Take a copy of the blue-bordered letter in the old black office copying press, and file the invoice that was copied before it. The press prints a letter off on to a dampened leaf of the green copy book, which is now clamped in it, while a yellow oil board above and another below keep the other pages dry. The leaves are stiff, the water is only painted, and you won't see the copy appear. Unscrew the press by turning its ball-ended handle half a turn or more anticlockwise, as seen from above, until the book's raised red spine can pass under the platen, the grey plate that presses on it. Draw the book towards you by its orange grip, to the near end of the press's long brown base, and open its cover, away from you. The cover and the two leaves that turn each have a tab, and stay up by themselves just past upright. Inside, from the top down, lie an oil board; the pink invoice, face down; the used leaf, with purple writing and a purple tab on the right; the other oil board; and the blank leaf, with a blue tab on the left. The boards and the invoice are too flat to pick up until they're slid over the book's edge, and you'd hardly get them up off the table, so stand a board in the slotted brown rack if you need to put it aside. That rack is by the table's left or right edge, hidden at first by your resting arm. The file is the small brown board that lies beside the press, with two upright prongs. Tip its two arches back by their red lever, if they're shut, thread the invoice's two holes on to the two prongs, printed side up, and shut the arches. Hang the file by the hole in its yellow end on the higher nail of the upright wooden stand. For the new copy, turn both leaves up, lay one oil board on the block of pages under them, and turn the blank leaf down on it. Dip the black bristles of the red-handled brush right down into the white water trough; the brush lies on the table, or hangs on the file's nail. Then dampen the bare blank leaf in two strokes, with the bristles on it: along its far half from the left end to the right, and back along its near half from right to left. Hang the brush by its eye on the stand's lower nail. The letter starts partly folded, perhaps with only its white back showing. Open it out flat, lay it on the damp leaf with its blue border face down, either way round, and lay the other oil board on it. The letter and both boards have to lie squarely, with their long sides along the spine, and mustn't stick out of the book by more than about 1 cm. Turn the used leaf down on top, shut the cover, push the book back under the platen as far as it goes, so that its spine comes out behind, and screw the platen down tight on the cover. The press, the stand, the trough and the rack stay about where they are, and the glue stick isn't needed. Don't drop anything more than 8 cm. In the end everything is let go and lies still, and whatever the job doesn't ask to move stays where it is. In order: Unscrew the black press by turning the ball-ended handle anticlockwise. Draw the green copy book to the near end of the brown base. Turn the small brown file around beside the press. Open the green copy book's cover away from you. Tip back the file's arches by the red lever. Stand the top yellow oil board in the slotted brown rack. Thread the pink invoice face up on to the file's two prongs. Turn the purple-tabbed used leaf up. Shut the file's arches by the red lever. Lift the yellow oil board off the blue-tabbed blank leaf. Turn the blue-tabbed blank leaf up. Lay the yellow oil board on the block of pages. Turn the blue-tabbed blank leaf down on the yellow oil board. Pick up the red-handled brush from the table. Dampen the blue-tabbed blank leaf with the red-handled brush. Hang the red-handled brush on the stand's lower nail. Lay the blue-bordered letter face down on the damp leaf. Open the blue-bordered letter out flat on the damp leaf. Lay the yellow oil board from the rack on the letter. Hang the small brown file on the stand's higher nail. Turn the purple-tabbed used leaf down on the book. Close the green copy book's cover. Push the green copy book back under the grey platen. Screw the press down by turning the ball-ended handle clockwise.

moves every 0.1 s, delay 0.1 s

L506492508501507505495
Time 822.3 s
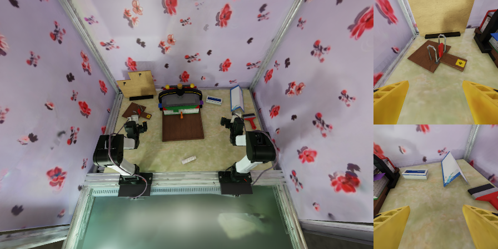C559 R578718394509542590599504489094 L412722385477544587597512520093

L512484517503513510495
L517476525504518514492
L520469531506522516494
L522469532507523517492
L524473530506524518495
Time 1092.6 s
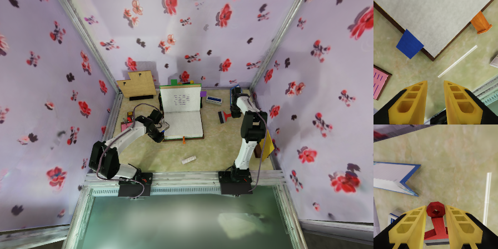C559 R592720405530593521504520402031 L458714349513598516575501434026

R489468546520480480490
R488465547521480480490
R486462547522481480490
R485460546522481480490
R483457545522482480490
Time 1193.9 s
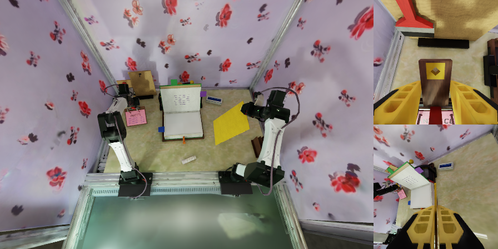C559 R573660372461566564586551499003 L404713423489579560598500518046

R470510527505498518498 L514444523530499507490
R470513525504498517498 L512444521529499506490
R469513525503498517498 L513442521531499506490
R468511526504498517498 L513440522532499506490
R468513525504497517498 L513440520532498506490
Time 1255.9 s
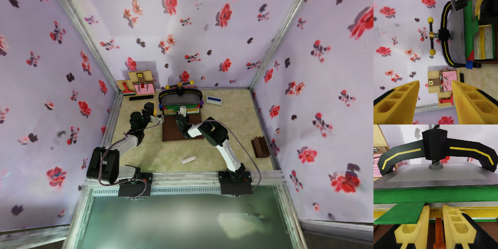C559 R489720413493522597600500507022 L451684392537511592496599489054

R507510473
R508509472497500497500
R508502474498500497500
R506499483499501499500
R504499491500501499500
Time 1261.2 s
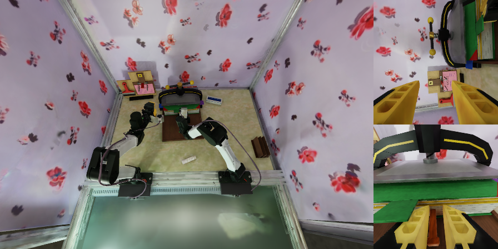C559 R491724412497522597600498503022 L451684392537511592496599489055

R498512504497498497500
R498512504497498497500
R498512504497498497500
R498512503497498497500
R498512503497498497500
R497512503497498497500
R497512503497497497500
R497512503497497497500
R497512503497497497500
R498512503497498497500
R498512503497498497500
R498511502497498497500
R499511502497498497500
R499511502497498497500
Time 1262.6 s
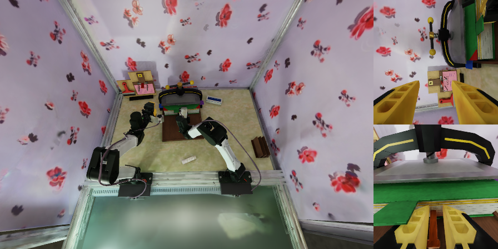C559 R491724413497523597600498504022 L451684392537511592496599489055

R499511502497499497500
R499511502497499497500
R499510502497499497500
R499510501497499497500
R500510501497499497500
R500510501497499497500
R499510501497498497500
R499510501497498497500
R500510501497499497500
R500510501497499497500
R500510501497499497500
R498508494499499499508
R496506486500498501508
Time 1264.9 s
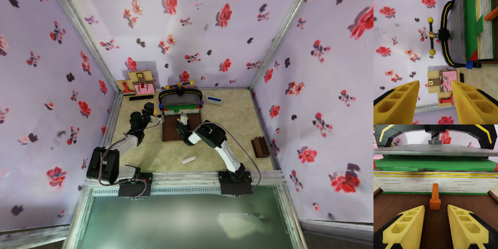C559 R491732400494528596599494508040 L451684392537511592496599489055

R514464481502503505506 L511498509499500500500
R526459488498502503506 L522497518498501501500
R535454493495502500500 L531494526497501501500
R539460496493501499505 L530491530
R541472495491500498505 L527492529498498500500
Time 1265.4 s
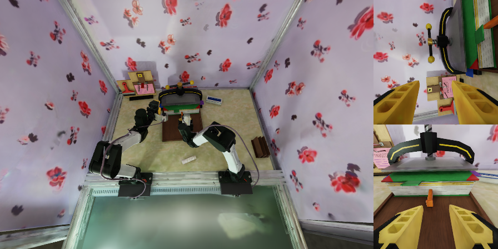C559 R497718394494527596600498507046 L459685396541514590494599487055

R541484492489498496500 L525495529497498501500
R529494491490497496500 L517497522497498500500
R528493491490497497500 L518497522497497500500
R530490491491497498500 L521498523497497500500
R538486491490498498500 L528498527497498500500
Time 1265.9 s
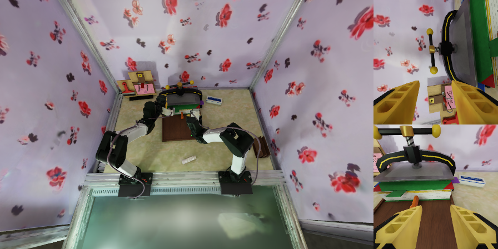C559 R511710394496535594600497505050 L470683406541516590493599485055

R530487493492498499500 L521498521497498500500
R529488490492497499508 L520499520497498500505
R530492487491496498508 L523499520497498500505
R538490485490497498500 L530499524497498499500
R529490487492497498500 L524501518497498499500
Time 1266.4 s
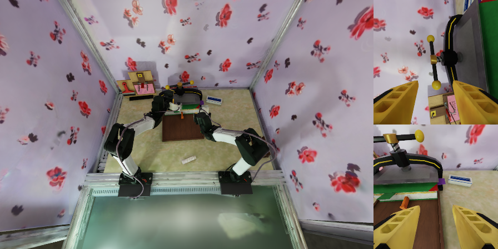C559 R524703394497541591600498504057 L479683413542518589492598484059

R528491484492496498500 L523502518497498499500
R529494481491495497500 L523501519497497500500
R536492479491496497500 L530500523497497500500
R528493482493496497500 L524501517497498500500
R525494480492495497500 L523504518497498500500
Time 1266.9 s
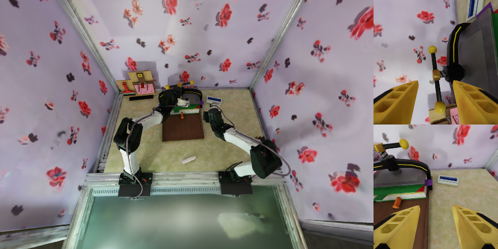C559 R540694391499546589600500501057 L493682420543520588491598482059

R526496478491495497500 L522506521497497500500
R532493476491496497500 L526505525497497500500
R525492479493495498500 L522506519497498500500
R519493481493495498500 L515507518497498500500
R514495483494494498500 L508508519497497501500
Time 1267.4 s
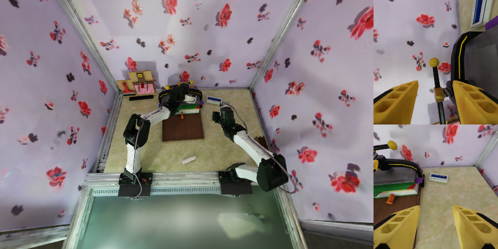C559 R553690386501552585600499500057 L503683427543521588491598481059

R513492485495495499500 L505508521498497501500
R511486487498495500500 L503509519498497501500
R508485490499496500500 L501509517498497501500
R505485492500496500500 L500507515498497501500
R503485493501496500500 L499505514
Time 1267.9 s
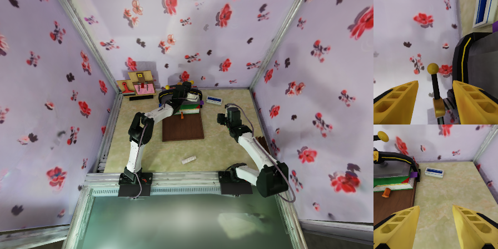C559 R560691382501558581600498501057 L506685433542523588490597479059

R503485493501496500500 L499505513
R504484494501496500500 L499505513
R504483494502496500500 L499506513
R502484495502496500500 L499506511
R499486496502496500500 L498506509
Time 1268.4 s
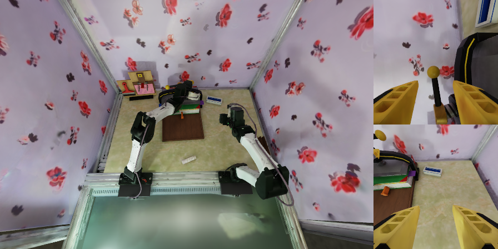C559 R563690380501560580600498501057 L508685435542523588490597479059

R497487497502496500500 L497505507
R497487498503497500500 L497504507
R497486499503497501500 L497504507
R497486499503497501500 L497504507
R497486499503497501500 L497504507
R498486499503497500500 L497504507
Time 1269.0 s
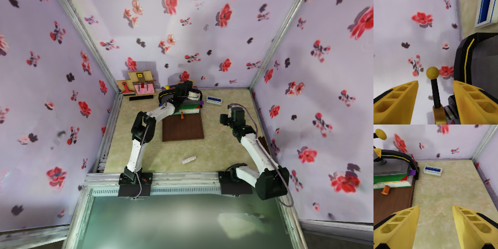C559 R563690379500561580600498502057 L508686436542524588490597479059

R498486499503497500500 L497503507
R498486499503497500500 L496503505
R498487499503497500500 L496503504
R497486499503497500500 L496501503
R497487499503497500500 L496501503
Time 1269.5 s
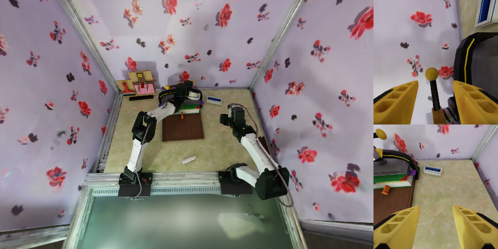C559 R563690379500561579600498502057 L508687437541524588490597478059

R497487499503497501500 L496501503
R497487499503498501500 L496501503
R497487499503497500500 L496501503
R498486499503498500500 L496501503
R498487499503498500500 L496501503
R498486499503498500500 L497500503
R498487499503498500500 L499500501
R498487499503498500500 L500499500
R498487499503498500500
R498487499504498500500
R498487499504498500500
R498488499503498500500
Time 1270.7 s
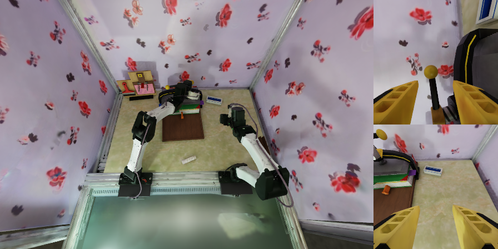C559 R563689379500560580600498502057 L507687438540524588490597478059

R498489499503498500500
R498490500502498500500
R498490500502498500500
R497490500502498500500 L506500503500502500500
R498491499502498500500 L510501507500504501500
R498493499502498500500 L512502511500505501500
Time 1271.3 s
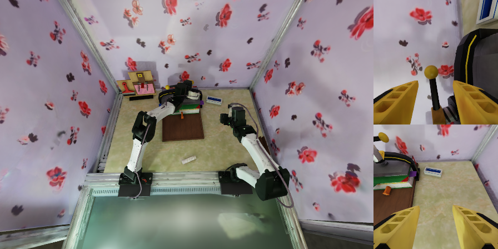C559 R563688379500560580600498502057 L507686438540524589490597478059

R498493499502498500500 L510505512500504502500
R498493499502498500500 L509508512499504502500
R498493499502498500500 L508508512499504503500
R498493499502498500500 L508507512500504503500
R498493499 L508506511500504503500
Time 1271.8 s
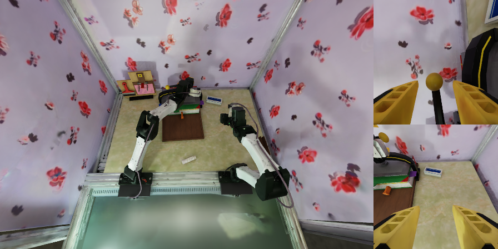C559 R563688379499560580600498502057 L510686444540523589491597479059

R498495499 L506509508499504503500
R498496500 L505510507499504504500
R499497500 L506508506499504503500
R499498500 L506508507499504503500
R499498500 L506508505499503503500
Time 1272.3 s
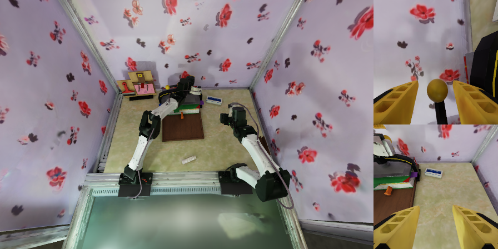C559 R562687379499559581600498503057 L512686448541522589491598480059

R499498500 L504508502499503503500
R499498500 L504508500499503503500
L503507499499503503494
R499498500 L503508499499503503494
L503507499499503503488
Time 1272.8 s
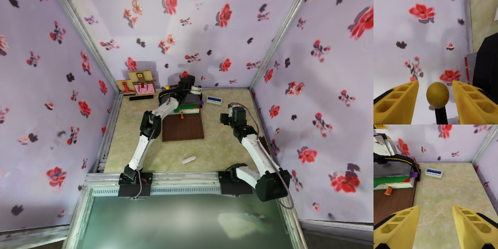C559 R562687379498558581600498503057 L512687449541523589490597479056

L503506499500503503488
L503506500500503503488
L503505500500503502488
L503505500500503502488
L503504499500503502488
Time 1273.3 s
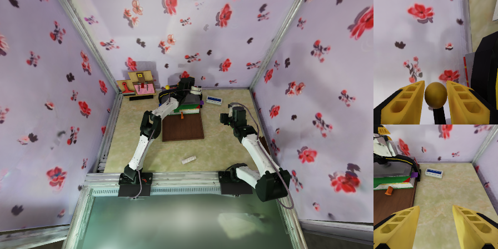C559 R562686379498558581600498504057 L512687449541524588490597479034

L503504499500503502488
L503504499500503502488
L503504499500503502494
L503504499500503502494
L501504501500501501494
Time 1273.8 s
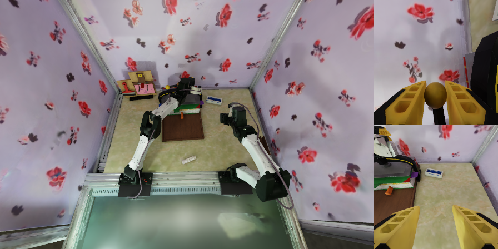C559 R562686379498558581600498504057 L512687449541524588490597479030

L498503502499499500504
L498503502
L498503502
L498503502
L498504502
L498503502
L498503502
L498503502
L498503501
L507500490500499499500
L517496479500500499500
L524493469501500498500
L514494460500493499500
L507496453499486499500
L494496450499480498500
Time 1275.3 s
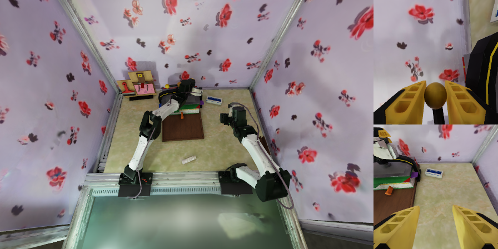C559 R562686379498558581600498504057 L513688445537522590489598481030

L483496452499476497500
L473496456500475496500
L464496461500475496500
L455495469501476495500
L446495477501476495500
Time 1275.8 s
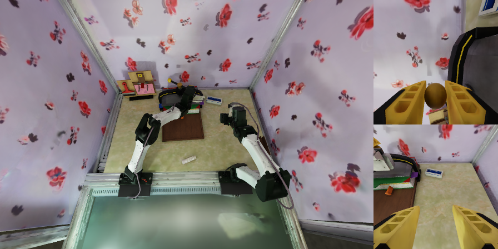C559 R562686379498558581600498504057 L508688431518521596490597480030

L451494485501479495500
L453494486501480495500
L449494487501479495500
L445494487502478495500
L443493488502477495500
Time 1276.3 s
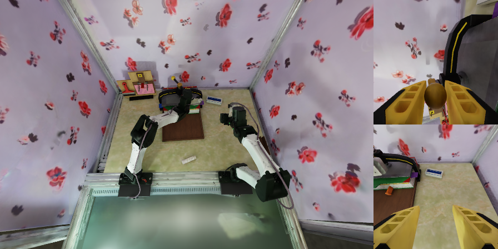C559 R562686379498558581600498504057 L501689425511521597492598480030

L446493491502481497500
L447494493501485499500
L446493495501486499500
L444493496502487498500
L443493499502488498500
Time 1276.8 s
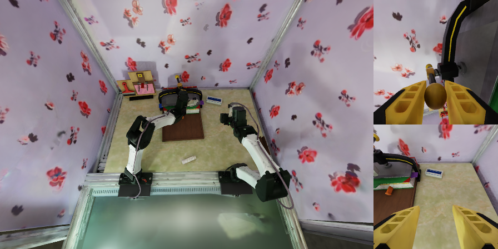C559 R562686379498558581600498504057 L495689423507520598492598480030

L441492500502489497500
L441492503502489497500
L439492505502489497500
L439496507499489498500
L437501509496489499500
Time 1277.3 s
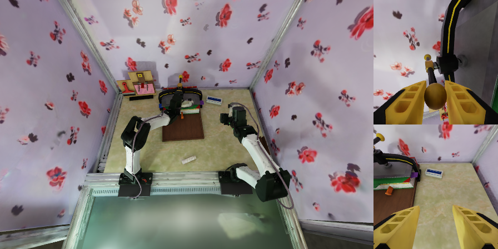C559 R562686379498558581600498504057 L488689422513520597490598481030

L437501514496492499500
L436500518496495498500
L442493523498502498500
L455486526501510496500
L469490522500516497500
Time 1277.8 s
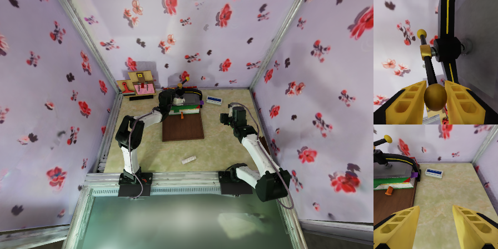C559 R562686379498558581600498504057 L477690427518524595488597478030

L473495522498517497500
L475495523499518498500
L478494523499519498500
L482494521499519497500
L484494521499520497500
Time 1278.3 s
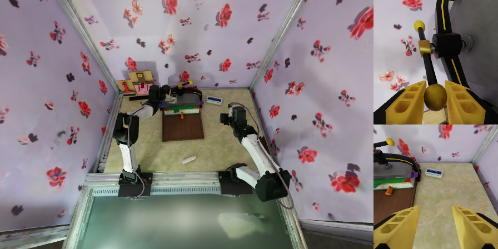C559 R562686379498558581600498504057 L472691434550527583481596481030

L485494521499519498500
L487494522500519498500
L483493528501516499500
L478493533503513501500
L479493526502506500500
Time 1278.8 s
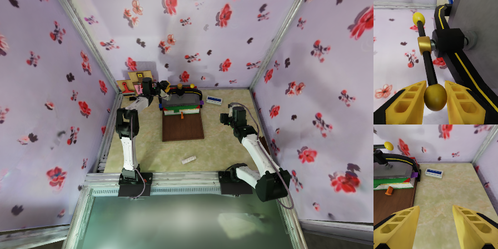C559 R562686379498558581600498504057 L471691442575526561476596488030

L478493520503498501500
L476492521505490502500
L475492521506488503500
L484492514504491502500
L490492507503493501500
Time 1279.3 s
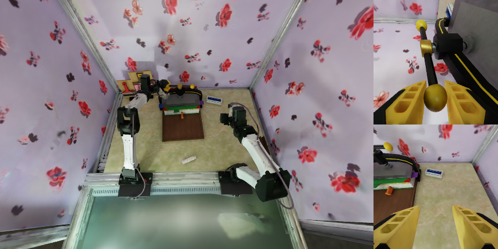C559 R562686379498558581600498504057 L472691442582526551477597488030

L495492503502495501500
L499492499501497500500
L499492499500497500500
L499492499501497500500
L498492499501497500500
L495493503500495500500
L492494505500494500500
L490494507500493500500
L489494508500493500500
L487494510500492500500
L485495512500491500500
L483495514499490500500
L484495513499490500500
L484495513500490500500
L484495513500490500500
L484495513499490500500
L484495513499490500500
L484495513500490500500
L484495513500490500500
L484495513499490500500
L481490518503489500500
L479485522506487500500
L476485525507486500500
L474485527508484501500
L471484530509483501500
L469484532510481501500
L467483535511480502500
L464483537512478503500
L462482540513477503500
L460481542514476504500
L460481542514476504500
L460481542514475504500
L460481542514475504500
L460484541512475504500
L460487540510475504500
L460490539508475504500
L460490539508475504500
L460490539508475504500
L460490539508475504500
L460490539508475504500
L460490539508475504500
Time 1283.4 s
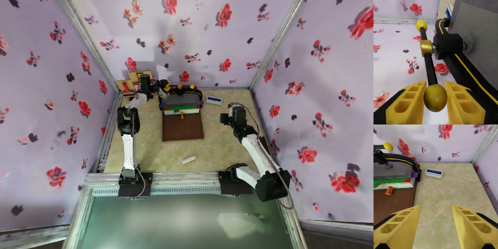C559 R562686379498558581600498504057 L472691443583526550477597488030

L460491539508475504500
L460490539508475504500
L460490539508475504500
L460490539508475504500
L471490528506480503500
L483489518504485501500
L487489513503487501500
L492490508502490500500
L497490503500494499500
L501491497499497499500
L506491491498500499500
L506491492
L505491493
L503492493498499499518
L503491493498499499518
L503492493498499499512
L503499494496499500500
L503498494496499500500
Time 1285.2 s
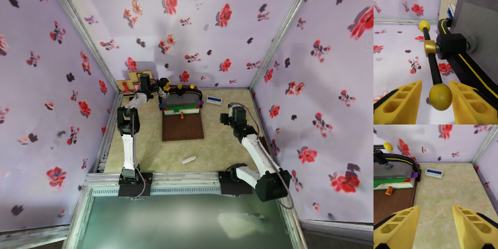C559 R562686379498558581600498504057 L472689443583524550478597489046

L503498493496499500500
L503498494496499500500
L502498494496499500500
L502498494496499500500
L503498494496499500500
L489498498497499500500
L475498503498499500500
L475498503
L471492500
L474487495500502499500
L477488480498504499500
L478489468497504499500
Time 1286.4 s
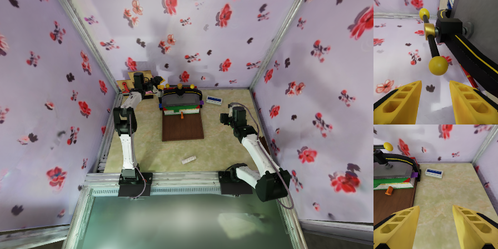C559 R562686379498558581600498504057 L460688445581524553478597489046

L485489466496504499500
L488477459501504499500
L490466456506504500500
L492465457508504500500
L492464462509503500500
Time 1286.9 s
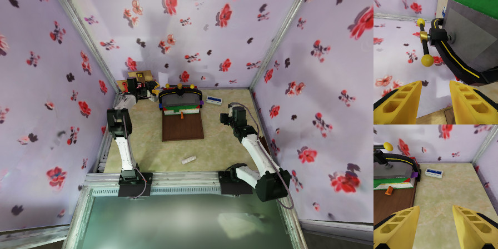C559 R562686379498558581600498504057 L452690434582527551479596483046

L493470467508503499500
L494477469506503499500
L496480472505503499500
L497480475505503500500
L499479477505503500500
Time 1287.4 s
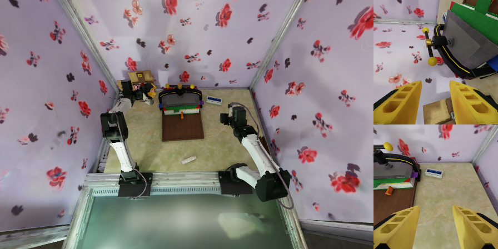C559 R562686379498558581600498504057 L448686426582525551479597486046

L501479480505503500500
L503482483504503499500
L504484485503502499500
L503487489501501499500
L501487492499500499500
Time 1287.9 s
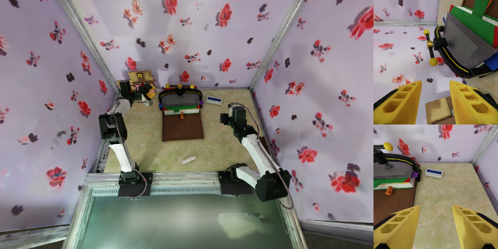C559 R562686379498558581600498504057 L447685423582525551478597488046

L501488494498499499500
L500490496496498499500
L499491497496498499500
L499490497496498499500
L500492496497498499500
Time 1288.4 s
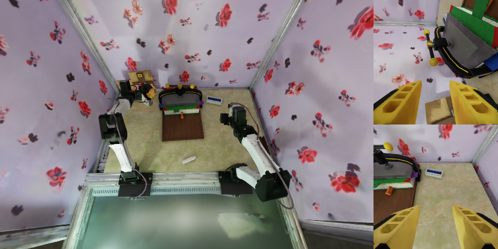C559 R562686379498558581600498504057 L447684423582525551478597487046

L500494496496498499500
L500494496496498499500
L499494496497498499500
L499494496497498499500
L500494496497498499500
L499494496497498499500
L500494496497498499500
L500494496497498499500
L499494496497498499500
L499494496497498499500
L499494496497498499500
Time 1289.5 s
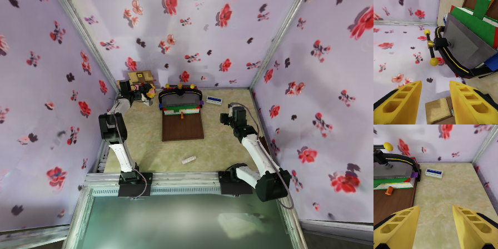C559 R562686379498558581600498504057 L447684423582525551479597486046

L499494496497498499500
L500494496498498499500
L500494496498498499500
L500494496
L500494496
L500494496
L500494495
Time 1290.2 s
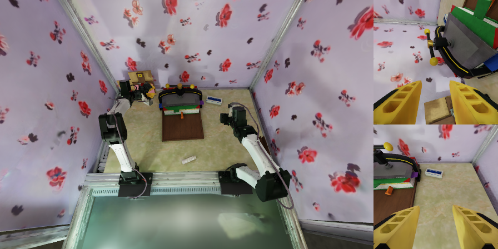C559 R562686379498558581600498504057 L447684424582525551480597485046

L500494495
L501495495
L500498496
L500500496
L501500496
